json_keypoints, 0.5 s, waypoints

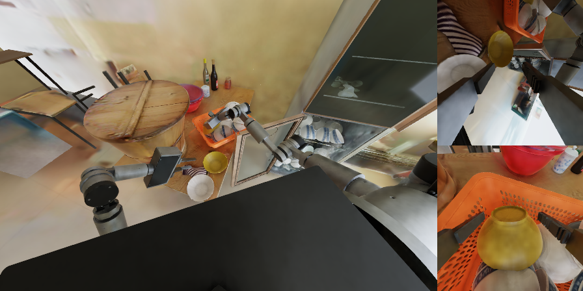R 787 -137 115, 69 26 -68, 47 -87 14, 87. L 435 30 210, 27 -71 -65, 23 -61 76, 43. Base. Head -16 54. Camera 142 -18 701, 57 -16 -80, -29 -96 -1
{"right": {"points": [704.7, -168.0, 196.5, 762.4, -90.3, 107.5, 812.5, -183.7, 123.0]}, "left": {"points": [402.7, 114.9, 288.0, 442.7, 10.8, 233.9, 428.1, 48.8, 186.3]}, "base": [0.0, 0.0, 0.000], "head": [-0.285, 0.936]}

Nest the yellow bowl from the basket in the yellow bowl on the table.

{"right": {"points": [723.9, -160.0, 173.1, 782.5, -84.6, 84.3, 830.3, -173.4, 99.0]}, "left": {"points": [402.8, 115.0, 288.1, 442.9, 10.7, 234.2, 428.3, 49.0, 186.2]}, "head": [-0.283, 0.934]}
